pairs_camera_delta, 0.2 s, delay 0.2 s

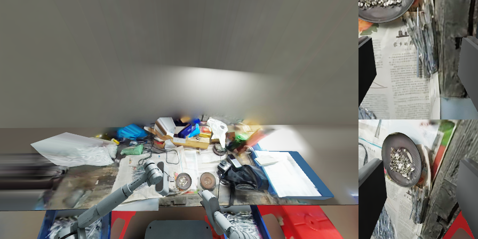R 130 453 709, -22 14 97, 26 96 -8, 49. L -59 413 770, 26 67 70, 6 71 -70, 59. Base. Camera 971, 0 -70 -71

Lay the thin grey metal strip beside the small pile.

done
